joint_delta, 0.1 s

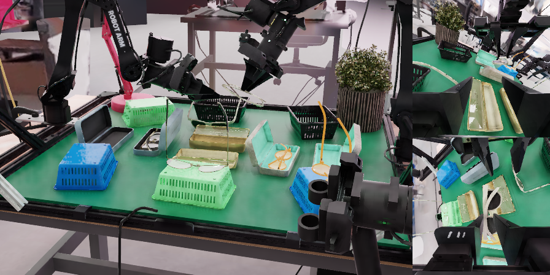R joints -13 96 76 -45 -22 11, 24 -63 160, -29 47 -84, 88 -21 -42, 18. L joints 22 105 30 61 32 -19, 74 37 123, -17 -97 -19, -89 7 44, 54. Camera -1178 -266 485, 91 23 -35, 25 -97 0

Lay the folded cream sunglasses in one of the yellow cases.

R548540525518558535482 L515409480365492552502
